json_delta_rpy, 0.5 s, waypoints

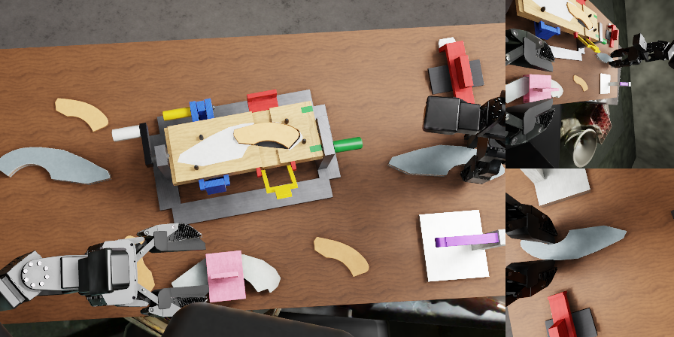R 370 -378 243, 0 0 -100, 97 -23 0, 29. L 206 70 375, 3 -82 -57, -100 -4 0, 49. Camera 163 0 1266, 20 -1 -98, -6 -100 0

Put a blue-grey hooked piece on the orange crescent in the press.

{"right": {"position": {"x": -0.8, "y": 0.2, "z": 39.7}, "grip": 0.21}, "left": {"position": {"x": -0.2, "y": -0.1, "z": 0.0}, "rotation": {"roll": 0.0, "pitch": -0.1, "yaw": 0.0}}}
